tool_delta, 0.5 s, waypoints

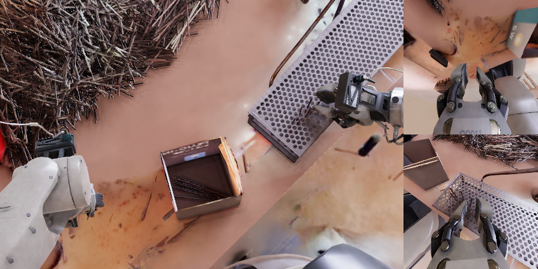R 234 1263 394, -86 46 21, 24 0 97, 18. L -216 1186 167, 0 100 0, 98 0 21, 20. Camera 1383, 0 97 25, 100 0 0

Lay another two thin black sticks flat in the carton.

R499500511500501500482 L500500500500500500501
